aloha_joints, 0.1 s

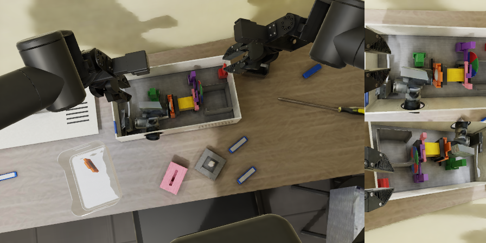R joints 82 -129 -59 -93 -55 18 38, 495 -145 136, 5 52 -85, 99 -11 0, 28. L joints 65 143 47 -105 59 37 -34, 448 152 153, -1 -22 -98, -100 0 1, 26. Camera 202 34 990, 16 -3 -99, -16 -99 0
[1.127, 2.493, 0.820, -1.829, 1.038, 0.638, -0.597, 0.24, 1.437, -2.252, -1.038, -1.623, -0.955, 0.314, 0.669, 0.26]

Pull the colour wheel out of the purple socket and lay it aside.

[1.127, 2.493, 0.820, -1.829, 1.038, 0.638, -0.597, 0.24, 1.511, -2.276, -1.057, -1.551, -0.953, 0.177, 0.687, 0.26]
